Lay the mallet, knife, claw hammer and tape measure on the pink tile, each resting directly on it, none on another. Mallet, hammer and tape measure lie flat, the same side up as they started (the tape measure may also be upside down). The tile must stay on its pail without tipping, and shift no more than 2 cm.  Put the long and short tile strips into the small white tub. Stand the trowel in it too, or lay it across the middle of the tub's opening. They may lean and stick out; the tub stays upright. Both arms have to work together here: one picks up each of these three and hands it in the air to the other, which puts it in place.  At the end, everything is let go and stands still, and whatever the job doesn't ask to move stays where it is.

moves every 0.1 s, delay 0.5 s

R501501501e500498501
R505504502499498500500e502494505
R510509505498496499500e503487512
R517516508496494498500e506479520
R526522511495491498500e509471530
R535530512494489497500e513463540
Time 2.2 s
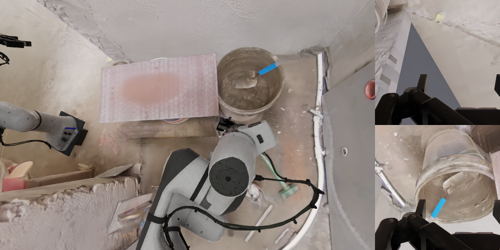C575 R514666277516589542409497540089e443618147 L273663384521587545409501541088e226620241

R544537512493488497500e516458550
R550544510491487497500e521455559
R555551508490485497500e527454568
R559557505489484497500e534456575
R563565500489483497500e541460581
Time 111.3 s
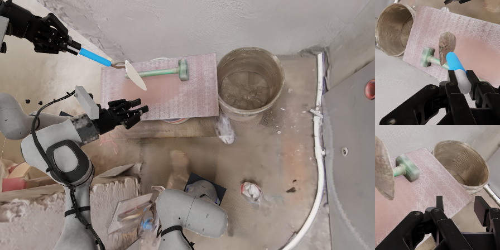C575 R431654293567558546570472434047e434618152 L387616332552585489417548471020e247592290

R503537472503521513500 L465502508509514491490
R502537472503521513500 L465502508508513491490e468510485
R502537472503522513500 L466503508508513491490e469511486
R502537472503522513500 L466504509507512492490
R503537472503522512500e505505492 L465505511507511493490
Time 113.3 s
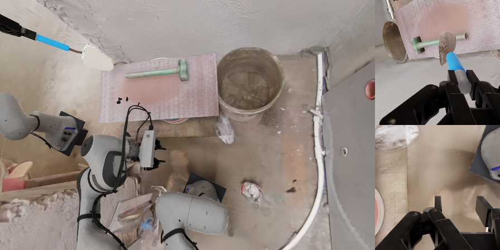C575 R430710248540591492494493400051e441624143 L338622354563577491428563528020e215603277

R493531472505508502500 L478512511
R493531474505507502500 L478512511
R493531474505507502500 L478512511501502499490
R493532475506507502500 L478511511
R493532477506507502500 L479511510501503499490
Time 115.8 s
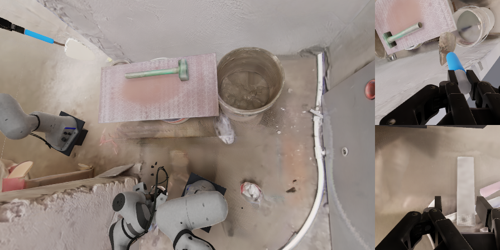C575 R410767188519596482460491409051e465633131 L298641378565575491432563537020e206608275

R489508500503503504500 L497503502
R489507501503503504500 L497503502500502500490
R489507501503503503500 L497503503
R490505504503503503500 L498502502
R490503506503503503500e491496503 L499502502
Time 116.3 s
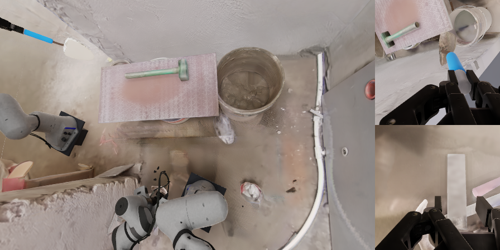C575 R408771183516597481458490410051e466634131 L295642379565575491432564537020e206608275

R491502508503503503500e492495503
R491501508503503502500
R492501507503503502500
R492500506503502502500
R495500504502502502500
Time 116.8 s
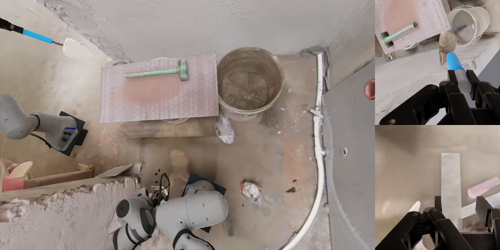C575 R407773181515597481458489410051e466634130 L294643380565575491432563537020e205609276

R497500502
L502499501
L502498500
L502497500
L502497500
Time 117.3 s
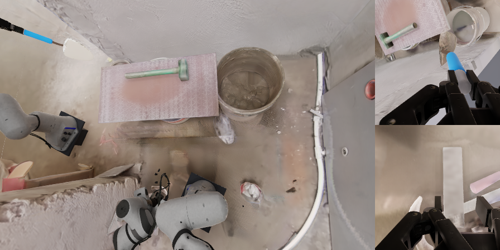C575 R405773183513598483456491410051e465634131 L294643380565575491432563538020e205608276

L502497500
L501498500
L501499499
hold
hold
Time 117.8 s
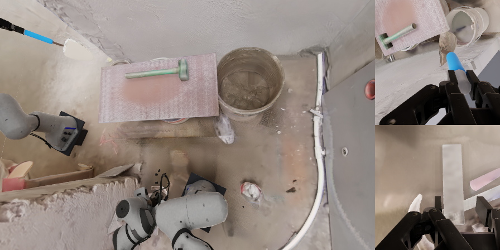C575 R405773182512598483456490411051e464633131 L294643380565575490432563538020e206608276

R501506500 L505514500
R502511499 L510528501
R503516499 L514540501
R501518499 L517548503
R499519500500499501500 L518551503
R498519501e487516493 L518549503
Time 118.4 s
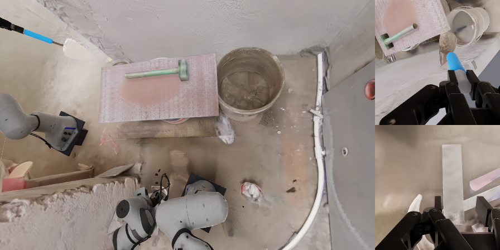C575 R405773182512598483455490411051e464633131 L294643380565575490433563538020e206608277

R497518502e487515493 L518548502502499498490
R497516502 L519548502502499497490
R496515502 L518547502502499497490
R496513502500497501500 L519547501502499498490
R496512503501497501500 L519548500
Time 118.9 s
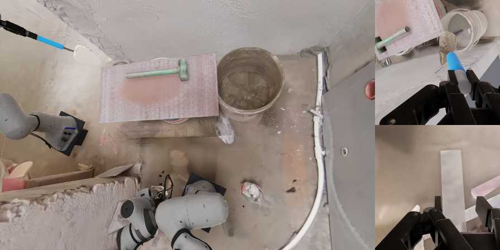C575 R407779180512598482453490412051e462635130 L298659381564576488432563537020e207607279

R496511503501497501500 L519546499
R495509503501497501500 L521546496
R495506503501497501500 L522546493502499500490
R495504504e494505498 L522544491
R495503504e493503499 L523544490502499501490
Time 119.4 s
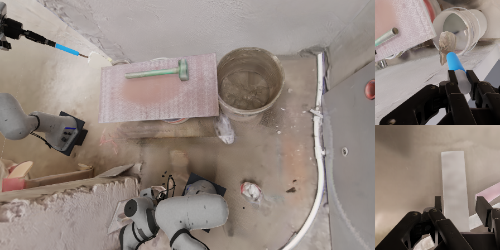C575 R408784180512598482453489412051e459638129 L305675381564576488432563538020e208604284

R495502503 L523545489
R496502502 L522544489502499501490
R496501502500498501460 L522545489502499502490
R498501502500499500460 L521545489502499502490
R499501501500499500460 L520544490503499503490
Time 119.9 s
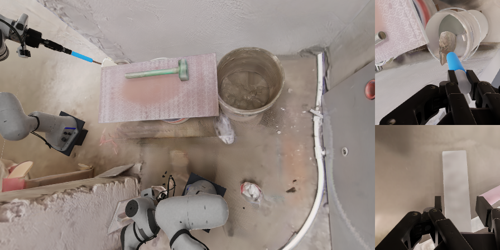C575 R408785180512598483454490412051e459640128 L313691379563577488431562538020e212601291

R500501501500500500463 L519545490503499503490
R500501501500500500468 L518545489503499503490
R500501501500500500468 L513539492502499503490
R500501501500500500468 L508532494502499503490e529494517
R500488501 L504525497503499502490e525495511
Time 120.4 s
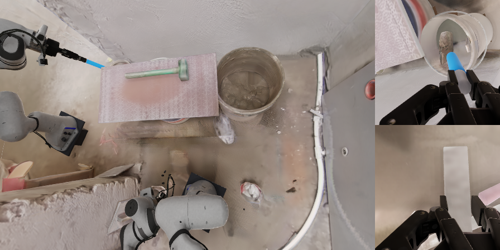C575 R407786180511598483455489411033e457640128 L323706374561578488430560538020e219598301

R500475501 L503520499503498502490
R501461505500499499490 L500514502503498501490
R505450508500498498490e516446530 L498509503502499501490
R510459504e513449529 L495505504
R515461507499500497490 L494503504502499500528
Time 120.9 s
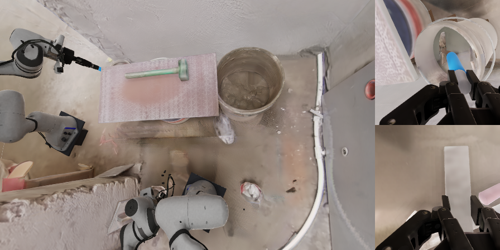C575 R407786180511598483455489411033e458639129 L330718370559580488428558539020e229595310

R518462514499499495490 L494502502502499500528
R518459521500498495490 L495502501502499500527
R517458525500497495490 L494503500502499500519
R518459525499497494490 L495503499501499500511
R519460524499496494490e518474521 L495503497
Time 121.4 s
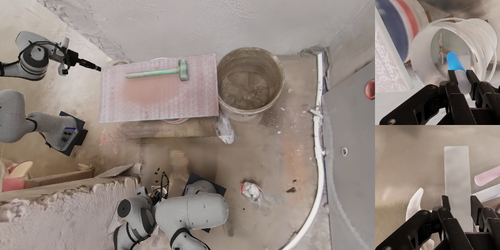C575 R403774184510598485459490409033e460631133 L331721370557581489427557539020e234595312

R520461523498496493490e519480516 L495503496
R521462522498496493490 L497501497
R521463522498495493490 L498500498
R522457528499494493490 L487479500
R522450535500493493490 L475460503
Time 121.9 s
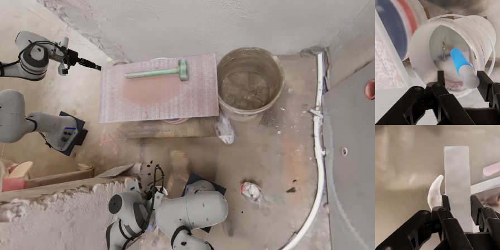C575 R403759196512599489464494407033e463622139 L331721371558581491427556539047e234595312

R524445540501493493490 L470441498
R524442541501494493490 L470428492
R526441539501494492490 L475423483
R527440538500495492490 L479424476
R529439538500497492490 L481426473
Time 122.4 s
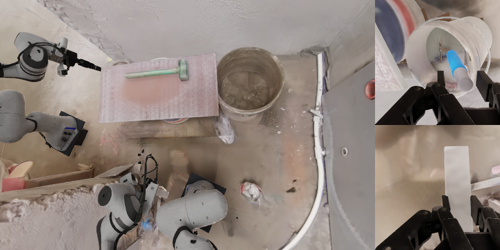C575 R405744208517598490470495405033e466618142 L327719372556582492426554540047e230596307

R530439538499498492490 L482429473498499502500e473528440
R529445533499498492490 L486451480498499503500e485519460
R528451528498498492490 L490474488498499504500
R526458521498499492490 L493494493497499505500
R522469512497500493490 L495504496496499506500
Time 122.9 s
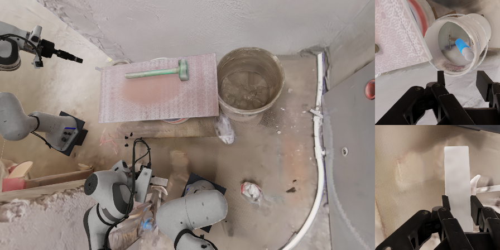C575 R410723225523597495478500402033e466620140 L319691369560580492429557541047e214601286

R520474509497500494490 L496507497496500506500
R519477507497500494490 L496507497496500506500
R519478506497500494490 L497505499497500505500
R519480504497501495490 L499502501498500504500
R518483502497501495490 L500500502
